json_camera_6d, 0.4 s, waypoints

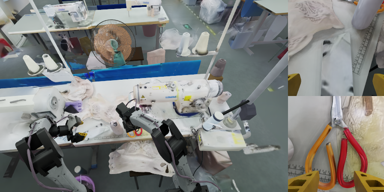R -67 196 904, 0 41 91, 94 -31 14, 40. L -364 196 859, 71 6 70, 51 64 -57, 84. Camera 871, -2 -64 -77
{"right": {"position": [-0.067, 0.196, 0.904], "rotation": [-0.343, -0.855, 0.388, 0.939, -0.314, 0.139], "gripper": 0.040}, "left": {"position": [-0.364, 0.196, 0.859], "rotation": [0.487, -0.766, -0.420, 0.512, 0.639, -0.574], "gripper": 0.084}}

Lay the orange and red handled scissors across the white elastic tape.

{"right": {"position": [-0.064, 0.215, 0.930], "rotation": [-0.353, -0.842, 0.409, 0.935, -0.327, 0.133], "gripper": 0.040}, "left": {"position": [-0.364, 0.196, 0.859], "rotation": [0.488, -0.766, -0.419, 0.501, 0.639, -0.584], "gripper": 0.084}}
